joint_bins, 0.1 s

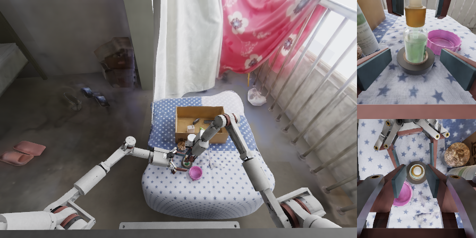R joints 128 -94 -110 -70 27 96 -56, 536 -43 81, 6 34 -94, 98 -18 0, 33. L joints -105 -94 119 -60 -74 59 92, 538 -40 16, 0 -91 -42, -100 0 0, 77. Torso joints 353. Base. Camera 115 0 848, 66 0 -75, -1 -100 0

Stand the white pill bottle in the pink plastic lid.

128 128 128 127 128 130 128 111 128 129 128 126 128 128 126 255 128 128 128 128
